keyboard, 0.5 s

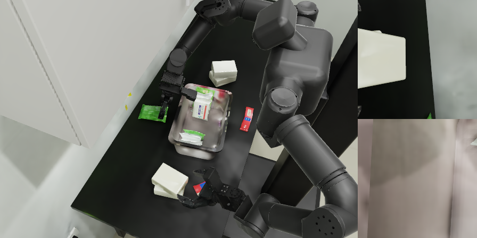R -75 1152 898, -22 97 4, -19 0 -98, 107. L 21 1051 479, -75 47 48, 54 0 84, 108. Camera 1167, 1 80 60, 100 -1 0

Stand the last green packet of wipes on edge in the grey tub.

R> a3 f11 s3 q1 L> x1
